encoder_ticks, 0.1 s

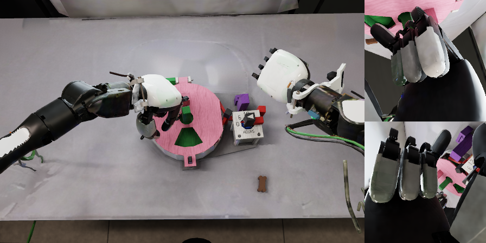R joints -21 -45 57 -85 4 -16, 482 -217 147, 13 -3 -99, -75 -65 -8, 28, tips 32 96 73, 37 46 78, 25 72 2, 41 69 -11, 56 66 -23. L joints 16 -64 64 -28 26 81, 382 74 117, -63 -35 -70, 68 -68 -27, 10, tips 29 -91 71, 31 -58 77, 11 -76 7, 25 -76 -5, 41 -76 -18. Camera 149 -4 856, 33 4 -94, 1 -100 -3
1806,1533,2693,1082,2098,1862,28,32,96,73,37,46,78,25,72,2,41,69,-11,56,66,-23,2230,1322,2773,1728,2349,2965,10,29,-91,71,31,-58,77,11,-76,7,25,-76,-5,41,-76,-18

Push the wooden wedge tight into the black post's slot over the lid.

1811,1569,2676,1136,1998,1864,34,32,96,73,37,47,77,25,72,2,41,69,-11,56,66,-23,2267,1326,2771,1680,2316,3009,7,29,-91,71,31,-58,77,11,-76,7,25,-76,-5,41,-76,-18
